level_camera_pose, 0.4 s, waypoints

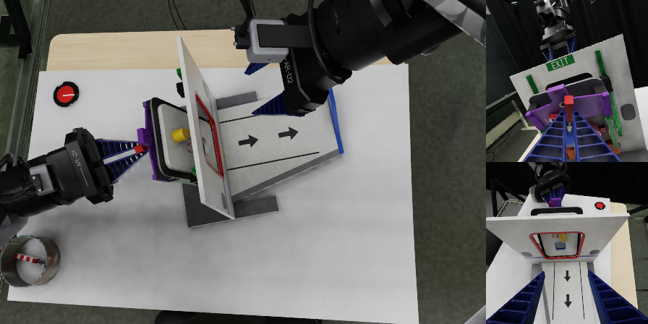R -61 580 229, -75 65 -13, -17 0 99, 61. L -246 643 166, 95 -16 26, 29 32 -90, 10. Camera 856, -13 97 21, 99 13 0
R485645307425565487483500599061 L438661291595484526529532410010

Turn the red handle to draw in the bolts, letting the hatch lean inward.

R485645307425565487483501599060 L438661291595484526529532410025
